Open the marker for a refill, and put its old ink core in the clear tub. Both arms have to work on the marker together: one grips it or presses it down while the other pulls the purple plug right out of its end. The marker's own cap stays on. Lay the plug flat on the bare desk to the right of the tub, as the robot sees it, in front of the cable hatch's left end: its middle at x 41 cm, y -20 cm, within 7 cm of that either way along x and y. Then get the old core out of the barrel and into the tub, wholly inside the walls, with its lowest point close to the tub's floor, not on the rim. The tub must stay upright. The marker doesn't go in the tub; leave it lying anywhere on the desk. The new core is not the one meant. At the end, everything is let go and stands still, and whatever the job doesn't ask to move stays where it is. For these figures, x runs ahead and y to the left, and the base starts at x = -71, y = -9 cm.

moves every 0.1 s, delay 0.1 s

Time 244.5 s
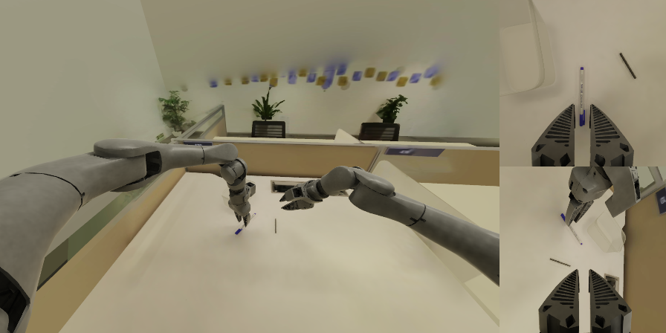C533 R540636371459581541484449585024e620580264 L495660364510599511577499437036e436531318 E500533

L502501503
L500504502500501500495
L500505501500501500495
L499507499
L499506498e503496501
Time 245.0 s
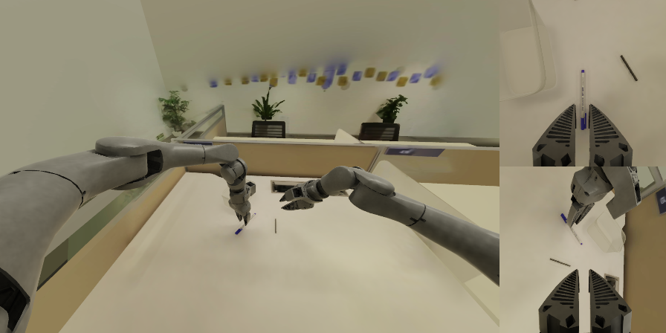C533 R540636371459581541484449585024e620580264 L496661366511599511577499436031e437530318 E500533

L500506499e504495501
L505502503
L504504501
L501504501
L501505500
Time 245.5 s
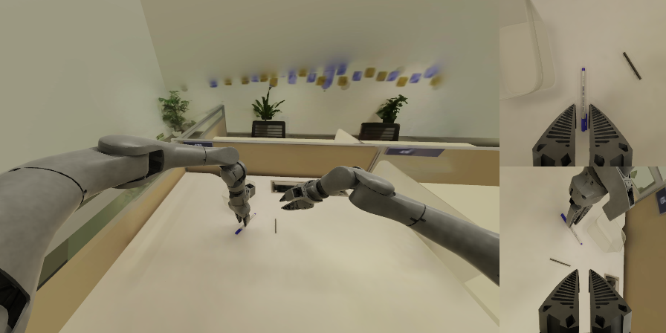C533 R540636371459581541484449585024e620580264 L495664365511599511577499436031e438530319 E500533

L502507500
L502507500
L502507499
L502507500
L502508500e505499501
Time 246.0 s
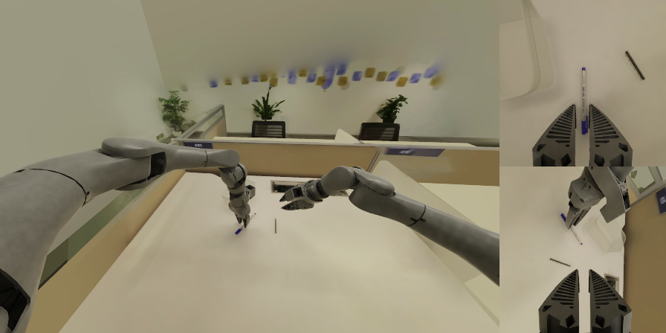C533 R540636371459581541484449585024e620580264 L495666366511599511577499436031e439531319 E500533

L502507500e505499501
L500500500 B500500500
L500500500500500500500
L500500498
hold
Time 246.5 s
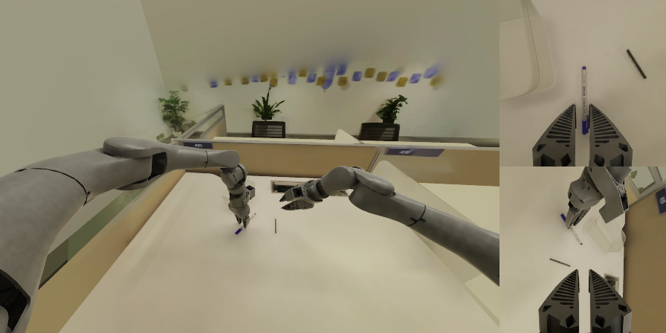C533 R540636371459581541484449585024e620580264 L495667366510599511576499435031e440531319 E500533

L501499499
L502499499500500499469
L502499499500500499469
L502499499500500500489
L502499500500499500493
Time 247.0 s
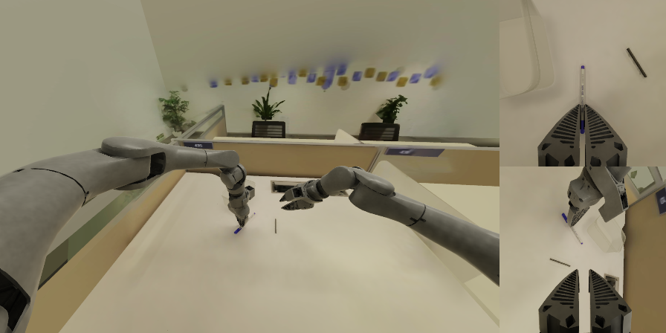C533 R540636371459581541484449585024e620580264 L494667365510599511576500435007e439531319 E500533

L503500499499499499493
L501500500500500499493
hold
hold
hold
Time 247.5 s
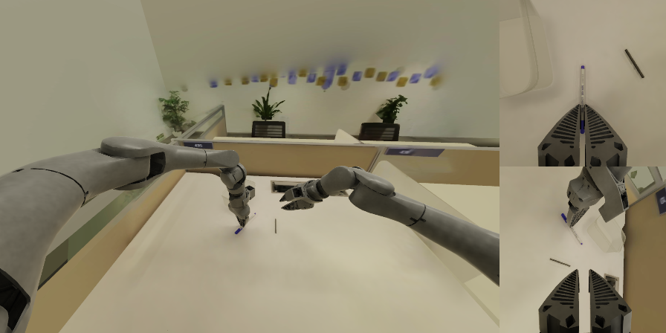C533 R540636371459581541484449585024e620580264 L495666365511599511576499435007e439530319 E500533

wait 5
R496501500 L501492500
R491502500 L501483500
R486503500 L500477498499504500494
R483503500 L498475498499508500494
R481502500 L496478499499512500494
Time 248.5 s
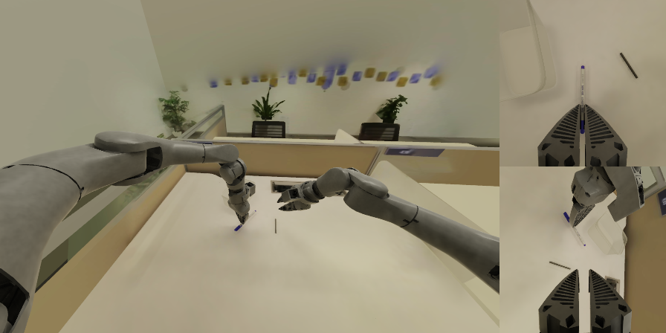C533 R537638371459582541483450585024e618582265 L495660365511599511574499433007e438526319 E500533

R481502500 L495481499500516500494
R481501500e493502509 L494482498500517500494e500475498
R481501500e494501510 L495482497499517500494e502472498
R483499504 L498478504501517499494
R482500503 L499480502500517499494
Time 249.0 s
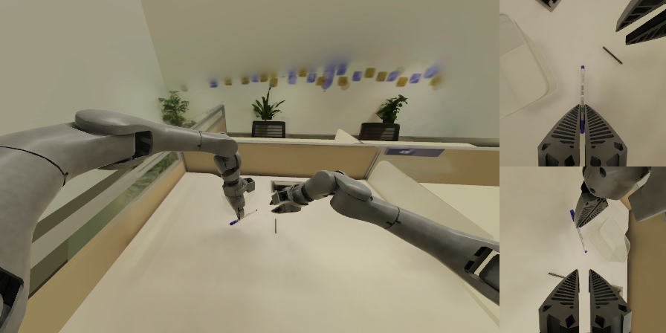C533 R527640370459582540483450585024e613584269 L492651364514599507552499415007e436516317 E500533

R483501501 L497483500500515500494
R486501501 L498484501500513500494
R490501501 L498488500500510499494
R495501501 L500492501500505499494
R496501501e501496505 L499494500500505500494e503491498
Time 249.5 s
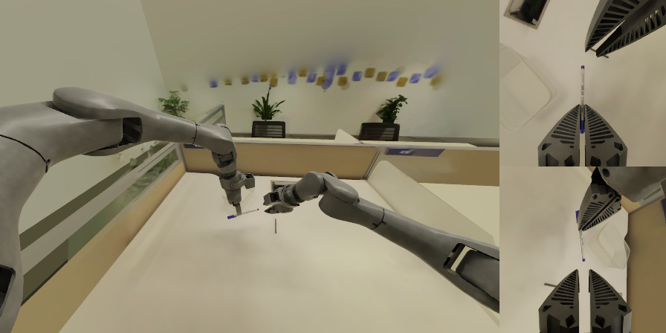C533 R520640370459581541483449585024e609587272 L490644364516599503531498405007e436508316 E500533

R496502501e501496506 L498495499500506500494
R496499503 L501493500500506500494
R495500502 L500494500500505500494
R495500501 L499494500500505500494
R496501501 L499494499499506500494
